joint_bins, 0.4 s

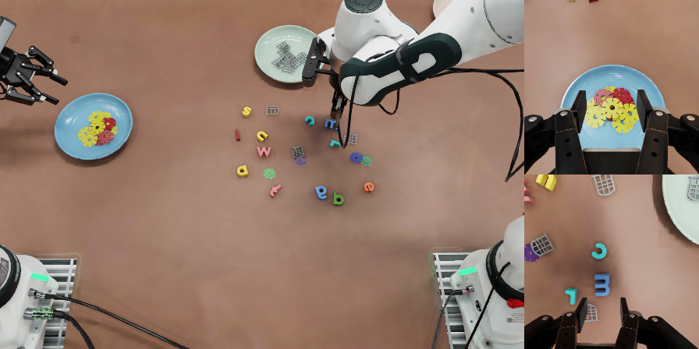R joints 12 20 23 -129 -15 146 -27, 428 -212 78, -2 -1 -100, 96 -29 -1, 44. L joints 66 20 -52 -135 -35 117 139, 429 456 163, -17 -77 -62, -98 22 0, 53. Camera -214 -5 1083, 42 -1 -91, -2 -100 0

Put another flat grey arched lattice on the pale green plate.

125 123 129 113 127 137 119 127 128 128 128 128 128 128 128 153
